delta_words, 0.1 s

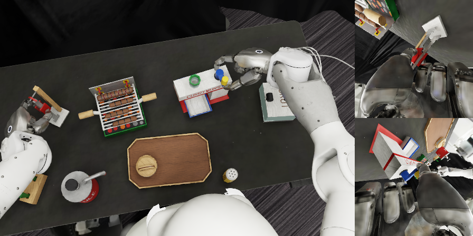R 149 928 424, -57 79 -23, 36 0 -93, 55, tips -48 -70 202, -45 -137 202, -17 -80 100, 3 -81 93, 21 -87 83. L -430 959 331, 27 77 59, -91 0 42, 24, tips -33 87 196, -33 119 198, -12 80 100, 8 81 93, 26 87 83. Camera 1070, 0 95 30, 100 0 0

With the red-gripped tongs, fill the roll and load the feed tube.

R right 0 tipaway 0 close 43t500500500i500500500r500500500 L left 1 tipaway 0 open 1m500500500
